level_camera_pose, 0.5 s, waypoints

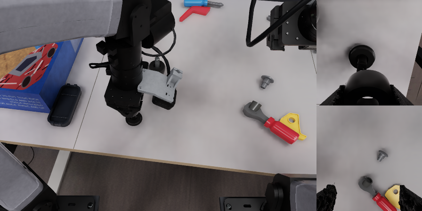R 235 334 350, 2 86 51, 100 0 -4, 66. L -66 470 298, -5 100 -2, -16 -3 -99, 44. Camera 555, -1 85 53, 100 1 0
R559584337502586551600500496066 L483618325495600498484497401044

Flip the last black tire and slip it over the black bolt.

L485620326496600500485500401000
